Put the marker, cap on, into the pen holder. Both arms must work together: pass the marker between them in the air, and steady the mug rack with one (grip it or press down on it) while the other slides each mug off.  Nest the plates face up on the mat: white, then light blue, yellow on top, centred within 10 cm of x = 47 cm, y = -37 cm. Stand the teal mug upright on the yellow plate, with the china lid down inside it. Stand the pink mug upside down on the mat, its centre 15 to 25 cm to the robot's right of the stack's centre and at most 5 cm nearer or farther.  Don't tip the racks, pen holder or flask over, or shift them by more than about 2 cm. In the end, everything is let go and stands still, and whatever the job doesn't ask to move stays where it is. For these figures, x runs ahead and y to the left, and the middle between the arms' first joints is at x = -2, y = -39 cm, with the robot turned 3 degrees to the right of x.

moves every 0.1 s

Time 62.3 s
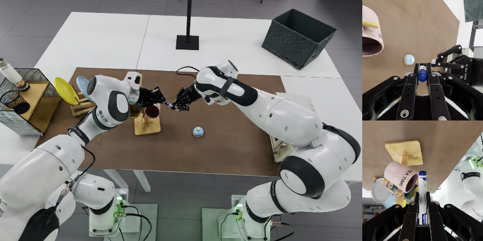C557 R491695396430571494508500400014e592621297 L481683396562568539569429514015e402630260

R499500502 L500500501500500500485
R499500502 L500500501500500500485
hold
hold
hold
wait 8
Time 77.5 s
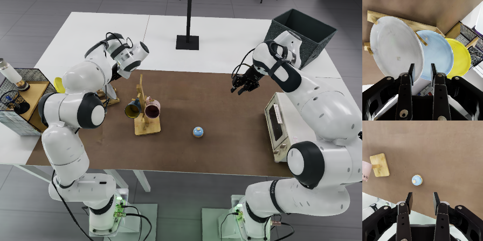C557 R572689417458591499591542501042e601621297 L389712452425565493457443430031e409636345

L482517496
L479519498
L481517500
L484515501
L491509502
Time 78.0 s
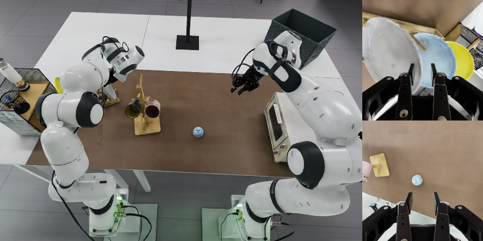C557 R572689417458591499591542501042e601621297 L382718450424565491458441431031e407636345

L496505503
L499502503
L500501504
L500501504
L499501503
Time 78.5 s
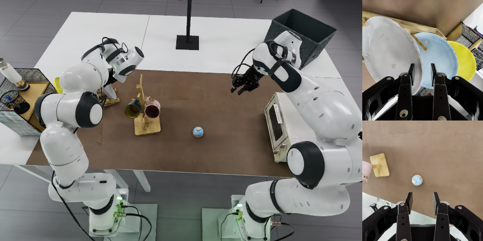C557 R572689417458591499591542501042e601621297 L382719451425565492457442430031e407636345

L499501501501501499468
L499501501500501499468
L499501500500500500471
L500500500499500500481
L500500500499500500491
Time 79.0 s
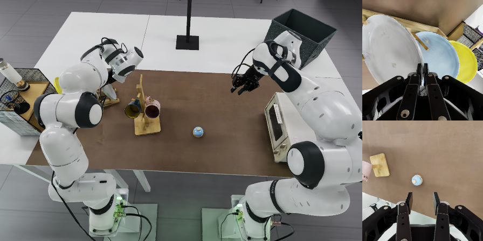C557 R572689417458591499591542501042e601621297 L381719451425566493457443430007e407636344

L501500500499500500493
L501500500499500500493
L501500500499500500493
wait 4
L501488497
L501475495
L501456491
L502440488
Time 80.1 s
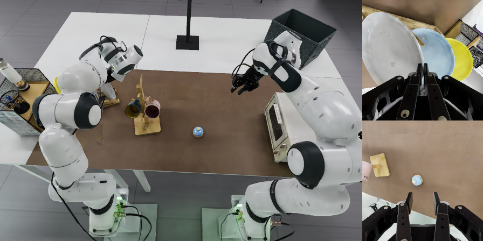C557 R572689417458591499591542501042e601621297 L380713450424565493457442431006e407634343

L509439490501499498494
L517446492502498496494
L538466505506495493494
L556483517508493490494
L573496530511491487494
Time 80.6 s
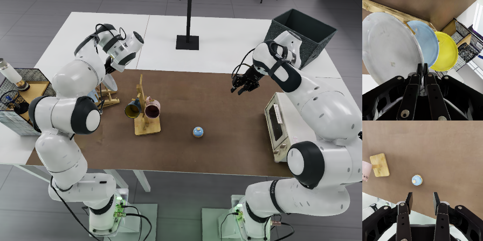C557 R572689417458591499591542501042e601621297 L390696449427569496455449427006e409632338

L583503538514488485494
L589510540515486484494
L591514539515485483494
L593521529516485482494
L593525520517484482494
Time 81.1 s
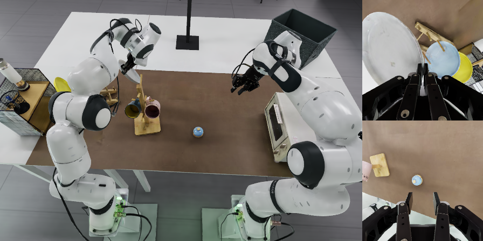C557 R572689417458591499591542501042e601621297 L422699458441581503457472414006e415638346

L591530505517484481494
L589534495518485481494
L583538482517485482494
L576542470517486483494
L570543459517486484494
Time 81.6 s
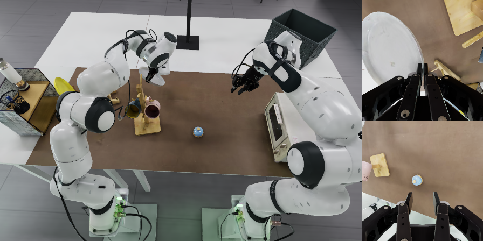C557 R572689417458591499591542501042e601621297 L456714455460591512468498405006e420638345

L566542451517486485494
L562540445517486485494
L560539442517486485494
L558538440517486484494
L556538439517485484494
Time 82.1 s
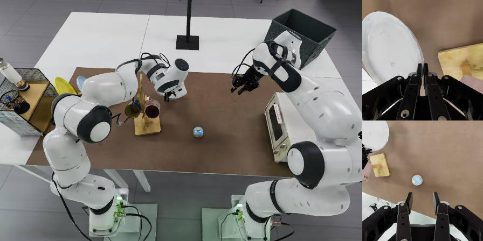C557 R572689417458591499591542501042e601621297 L482731436475593525482521404006e421632335

L554537438518485483494
L553536439519485484494
L551534441519486484494
L551533442518486484494
L542525453515488486494
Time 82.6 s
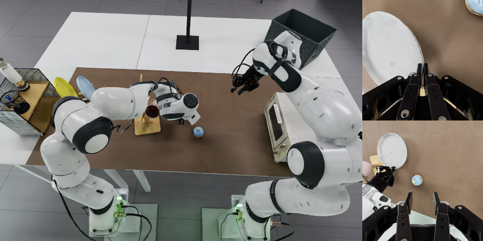C557 R572689417458591499591542501042e601621297 L502747413488590542502542409006e425630328

L533518464512490488494
L520508481508493491494
L510502494505495493494
L505499502503496495494
L503497504502497496494
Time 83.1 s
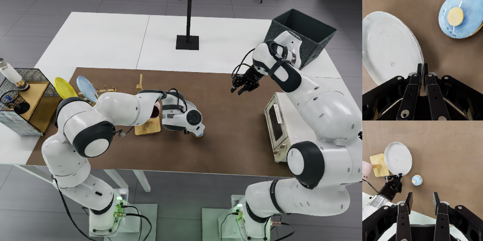C557 R572689417458591499591542501042e601621297 L508751406491588547509548413006e427630326

L503497503502497496494
L503497503501497496494
L502498502501498497494
L501498501
hold
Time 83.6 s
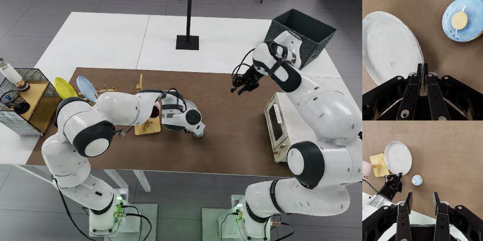C557 R572689417458591499591542501042e601621297 L509750406493587548513548413006e427630326

hold
hold
hold
L500506500500500499494
L500514500499499497494
L499522500499499496494
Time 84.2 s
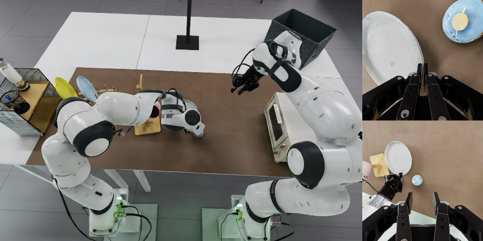C557 R572689417458591499591542501042e601621297 L509751406494587548514549414006e427630326

L500529500498498496494
L501529500498499497494
L503528500498499498494
L504521500
L505514500
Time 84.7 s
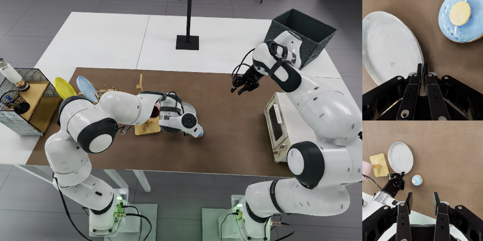C557 R572689417458591499591542501042e601621297 L507758406496588548517548414006e428631329

L506509500
L506506501
L505505501
L505505502
L505505502499500500516
L505504502499500500516
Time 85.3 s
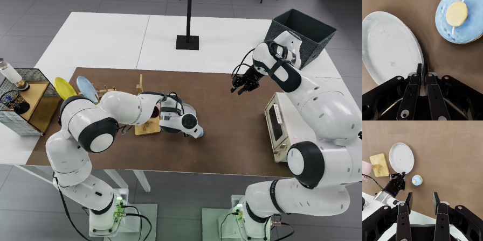C557 R572689417458591499591542501042e601621297 L508759406496588547517547413011e428632330

L504502503499500500515
L503501502500500500507
L501489498
L500477493
L497465492499501501500
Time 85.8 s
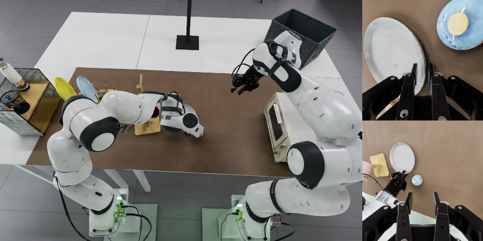C557 R571689417458591499591542501042e601621297 L510758406497588547518547413022e428632330

L492456491
L476452505495503505500
L460454519492504507500
L445456535489505510500
L437458546486507510500
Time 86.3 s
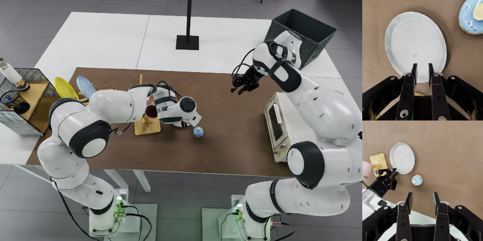C557 R571689417458591499591542501042e601621297 L503743414494591541513542410022e423628325

L436459550485508511500
L439459550483509511500
L442459549483509511500
L446460548482509510500
L447464547480510509505
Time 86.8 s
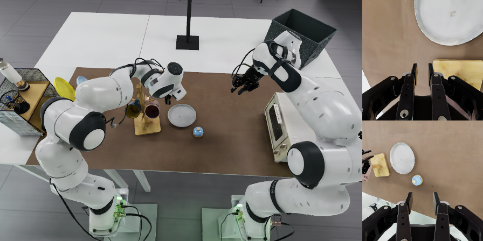C557 R571689417458591499591542501042e601621297 L479727437482594528499528404023e419629329

L446467547479511508505
L442470544478512508505
L439471541477512508500
L435473534477514508500
L432473529477515507500
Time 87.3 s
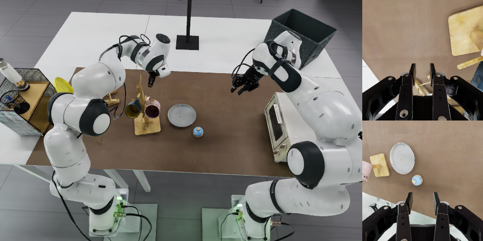C557 R571689417458591499591542501042e601621297 L454715454470595510485505401028e417635342

L426475522477516508500
L421476516477517509500
L418480507477519509500
L417482500477519508500
L416486490477520507500
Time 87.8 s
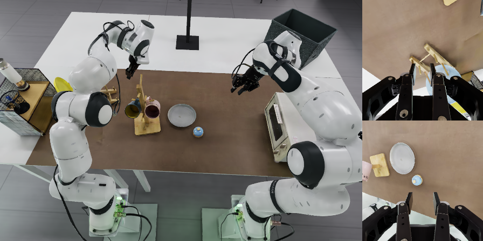C557 R571689417458591499591542501042e601621297 L422708460457590494467478408028e413642351

L415487483478520507500
L414489477478521507500
L414490471478521507500
L413491465478521507500
L413491460478521508500
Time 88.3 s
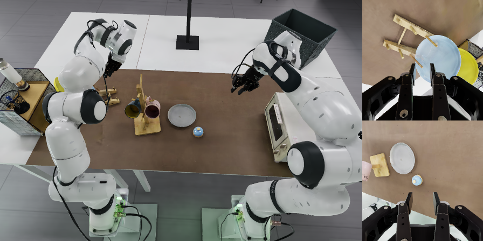C557 R572689417458591499591542501042e601621297 L389706458445582484452453426028e406641351

L415490459479521508500
L418490460480521507500
L434492464484518505500
L448493468487515504500
L470494474491511502500
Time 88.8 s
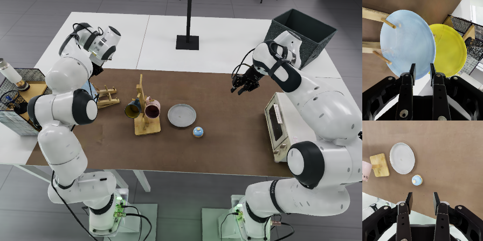C557 R572689417458591499591542501042e601621297 L362704452434573481446437445028e401637346

L487495479494508501500
L497495483496506500500
L500495485497505500500
L499495486497504499500
L499495487497504499500
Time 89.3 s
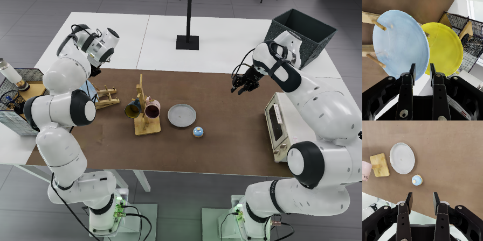C557 R572689417458591499591542501042e601621297 L360704450433572482444435449028e401635344

L499496488498503499500
L499499491
L500501494
L501503498
L501504500
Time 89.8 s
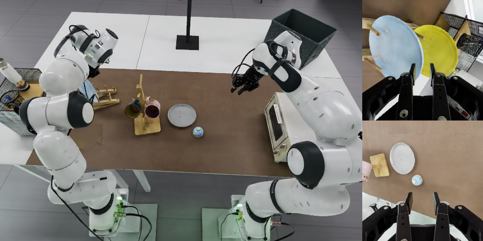C557 R572689417458591499591542501042e601621297 L359702446432572482443434452028e401633340

L501503502
L501502502
L501501503
L501501503
L501500503
L501500503
L501500503
L501500503
L501500503
L501501502
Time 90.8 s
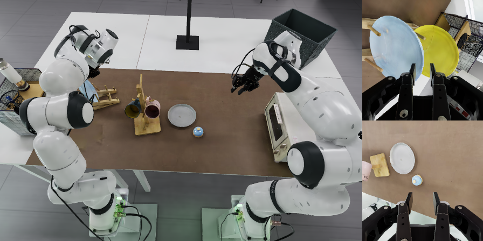C557 R572689417458591499591542501042e601621297 L359703447432572483442434452028e401633340

L501502502
L501502501
L501502501
hold
hold
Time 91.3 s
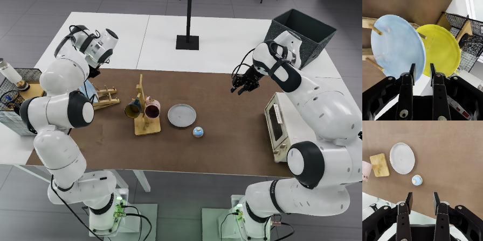C557 R572689417458591499591542501042e601621297 L359703447433572483442434451028e401633341

hold
L500499498
L500499498
L495504496
L489510493499501501500
L484515492
L480520491499502501500
L480519492500503501500
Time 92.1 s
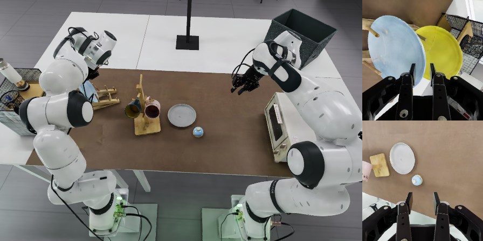C557 R572689417458591499591542501042e601621297 L356707446434572481442434452028e400634341

L482516493501503501500
L487510495501503501500
L491505496501503502500
L494501496501503502500
L495500497501503502500
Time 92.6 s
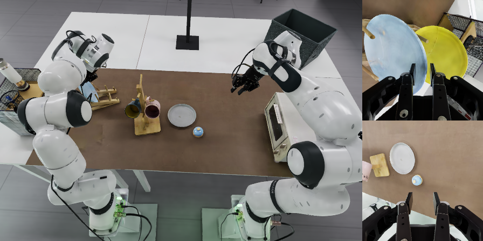C557 R572689417458591499591542501042e601621297 L354710446434573481442435452028e399634341

L495500497501503502500
L495499497501503502500
L495498496500502502472
L496497495500502502472
L498496496500501502475
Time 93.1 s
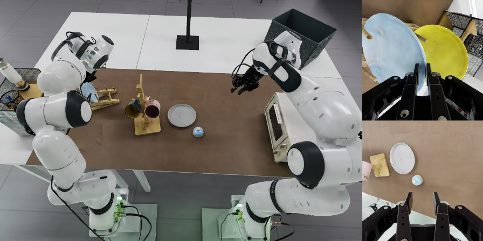C557 R572689417458591499591542501042e601621297 L352710445433572483442434453012e399633340

L499497498500501501485
L501500500500501500492
L500501501500500500492
L500501501500500500492
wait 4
L501488499
L502475497
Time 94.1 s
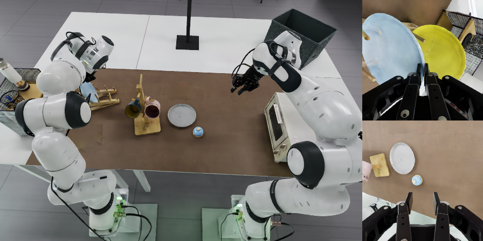C557 R572689417458591499591542501042e601621297 L352709445432572484442434453008e399632338

L504456494
L505439491
L508429489
L511427489
L521444493500498496493
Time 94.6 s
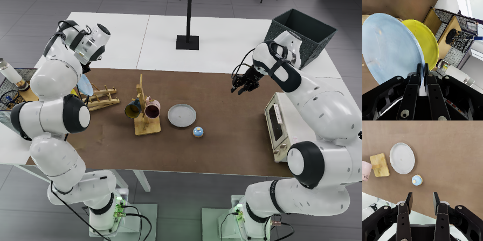C557 R572689417458591499591542501042e601621297 L352689442430570485443433451008e401629333

L530462498502496494493
L551488507506492491493
L567507515510488489493
L582519521513485488493
L589525525515483487493
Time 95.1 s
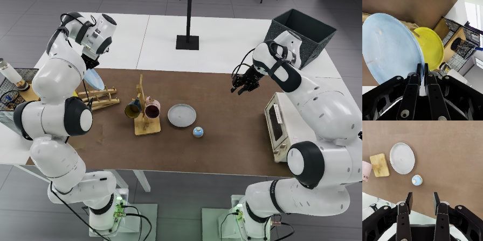C557 R572689417458591499591542501042e601621297 L371685444438578489443446439008e404629332

L591527527515482487493
L591527527516481486493
L591527527515481486492
L591527528516482486493
L591527529516483486493
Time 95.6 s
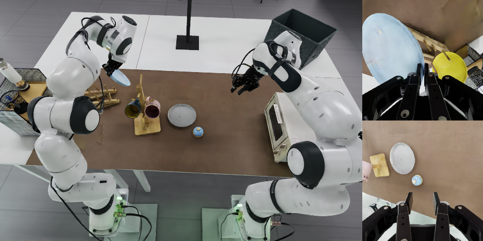C557 R572689417458591499591542501042e601621297 L404696450451587496451469419008e408631337

L592527529516483487493
L592527527515483487493
L593528527515484487493
L593529522515484486493
L593531517515484486493
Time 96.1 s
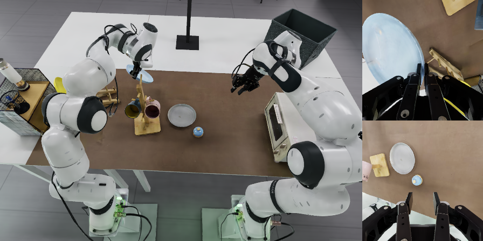C557 R572689417458591499591542501042e601621297 L437706457463593508464493407008e414634342

L591532506515483486493
L590534495515483486493
L586537480515483486493
L581538468514483487493
L573537455514483488493
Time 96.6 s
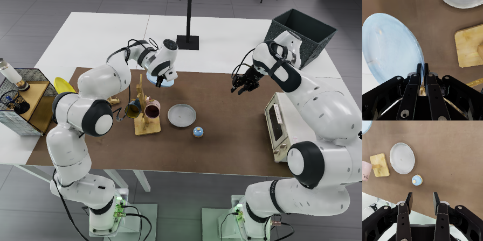C557 R572689417458591499591542501042e601621297 L471721453476595521483517403007e420635341

L566533446515484489493
L557530438515484490493
L551527434515485491493
L547527431515485492493
L545527431516485492493
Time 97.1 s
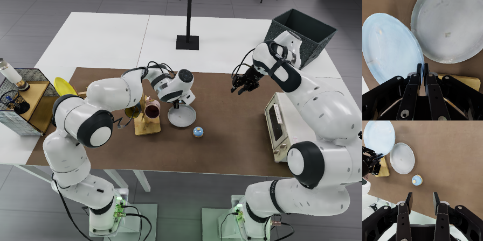C557 R572689417458591499591542501042e601621297 L494735430484593534504535406007e424631332

L544527432516486492493
L545526434515486491493
L536520447512488492493
L529513460510490493493
L516504480506493495493
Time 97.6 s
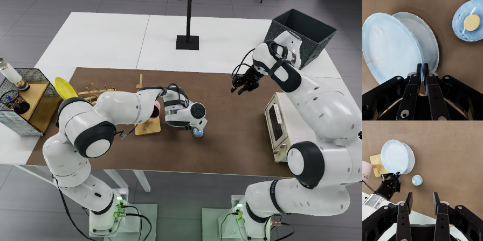C557 R572689417458591499591542501042e601621297 L508746407486588545519547414007e428630326

L508497494504495497493
L503494502502497498493
L502493504502498498493
L502493504502498498493
L502493504502498498493
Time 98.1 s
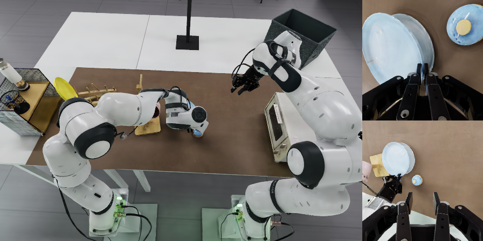C557 R572689417458591499591542501042e601621297 L509747406487588546522548415007e428630325

L501494503
L501495503
L501497502
hold
hold
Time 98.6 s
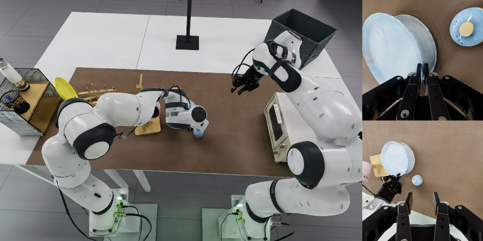C557 R572689417458591499591542501042e601621297 L510745406487587548523549416007e428629324

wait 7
L501509500
L501517500500501498493
L501525500
L499532499500501497493
L499530499
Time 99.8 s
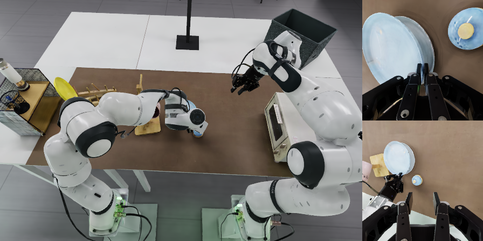C557 R572689417458591499591542501042e601621297 L510750407490587549523550416007e429630326

L499526499
L499517499
L500510499
L500505499
L500503499
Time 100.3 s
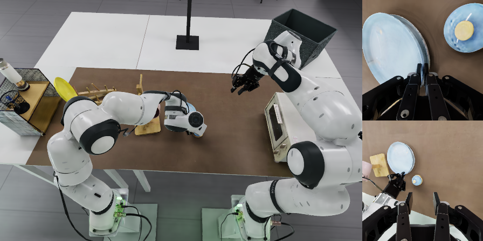C557 R572689417458591499591542501042e601621297 L510755407490587548523549416007e430632329

L500503500
L500503500
L499502499500500500515
L500502499500500500515
L500501499500500501514
L500501498500500501505
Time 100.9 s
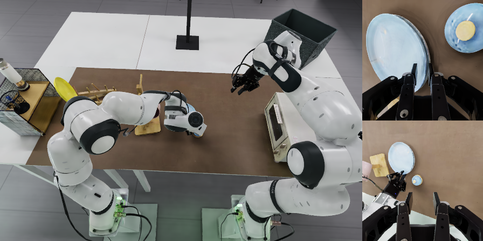C557 R572689417458591499591542501042e601621297 L510755407491587548524549416022e430632329

L501489495
L502478491
L499466491
L496456491498500502500
L480455506495502505500
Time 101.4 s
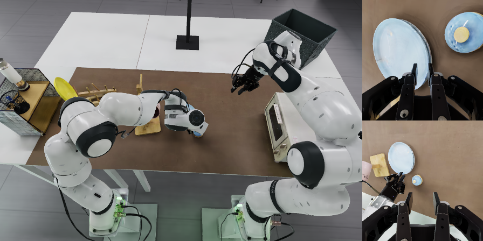C557 R572689417458591499591542501042e601621297 L511748406491587549524549416022e428630326

L466458520491505507500
L451461537487507509500
L443463550484509510500
L440463556482510510500
L442463556481511510500
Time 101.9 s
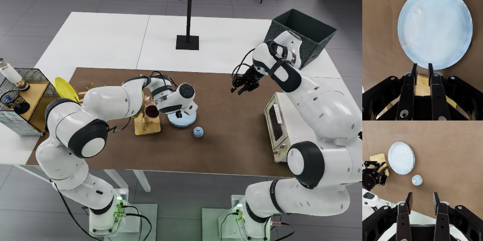C557 R572689417458591499591542501042e601621297 L493734423485591538512540409022e422628324

L446464554480511510505
L450466553479512510505
L451469552478512509506
L450472551477513508500
L446474547476513508500
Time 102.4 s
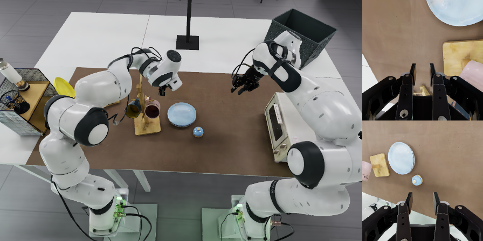C557 R572689417458591499591542501042e601621297 L469720445473594523495523403027e419631333

L442475543476513507500
L437476535476514507500
L434476529476514506500
L429477520476515506500
L425477514477515506500
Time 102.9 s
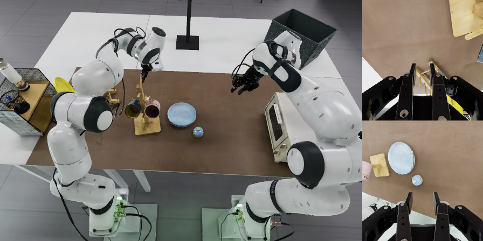C557 R572689417458591499591542501042e601621297 L441710457463593505480497402027e417637345

L422479506478516506500
L420481499479516506500
L419483491480516506500
L418485484480516506500
L418486477481515506500
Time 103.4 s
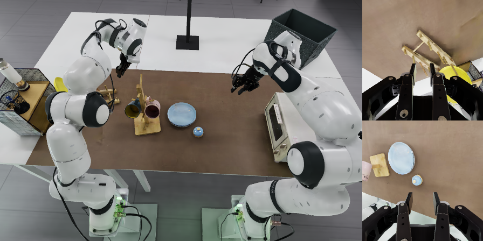C557 R572689417458591499591542501042e601621297 L409704459452588493466474410027e411639348

L418486470481515505500
L418486462481515505500
L417486456482515505500
L418487454482516505500
L419488454483516505500
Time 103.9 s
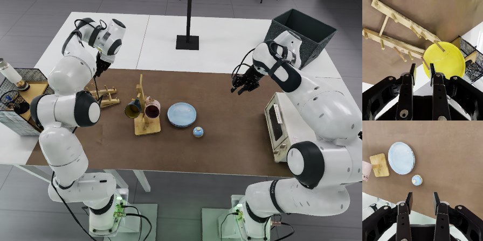C557 R572689417458591499591542501042e601621297 L376700452443581484457454422027e404635344

L419489455483516505500
L419491456484516505500
L422492458484516504500
L424492459484516504500
L440494464487514503500
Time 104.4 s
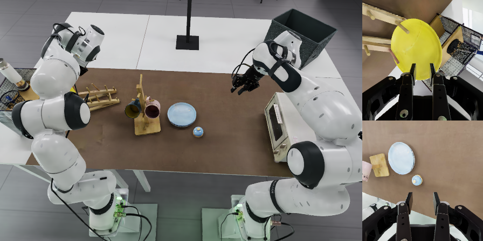C557 R572689417458591499591542501042e601621297 L344697441434572481451439438027e399631336

L455495470489511502500
L477497479492508501500
L492497486494506500500
L501498491496505499500
L503498492497504499500
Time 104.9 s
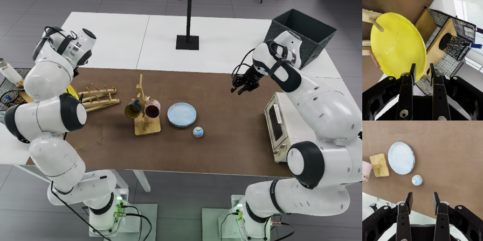C557 R572689417458591499591542501042e601621297 L334696437431570480449434444027e398629333

L503498493497504499500
L502498493497504499500
L502498494498503499500
L502498495
L501499497
